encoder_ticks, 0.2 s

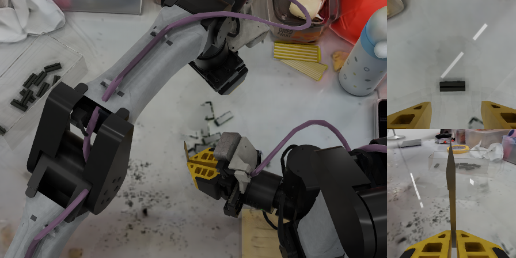R joints 11 111 13 80 -52 -13, 275 -46 69, 43 88 -19, 90 -44 -3, 4. L joints -34 147 132 -60 5 16, 452 -90 41, 16 -22 -96, -77 -64 2, 44. Camera -2 0 866, 39 -5 -92, -3 -100 4
2172,3315,2192,2963,1456,1898,4,1666,3717,3552,1360,2109,2228,44

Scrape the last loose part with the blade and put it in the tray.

2172,3315,2192,2963,1456,1898,0,1665,3720,3554,1360,2105,2229,45
